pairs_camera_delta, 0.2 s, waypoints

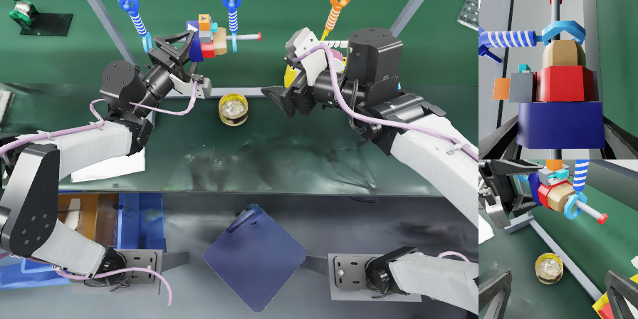R 81 -167 546, -71 -38 59, 59 -77 22, 83. L -103 -247 593, 60 -77 22, 3 29 96, 60. Camera 715, -2 -30 -95

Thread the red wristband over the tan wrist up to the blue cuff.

R: rotation rx=+0.0 ry=+0.0 rz=-0.1 grip=+1 | L: position x=-1 y=+2 z=+7 rotation rx=-1.2 ry=-0.5 rz=+0.7 grip=-40
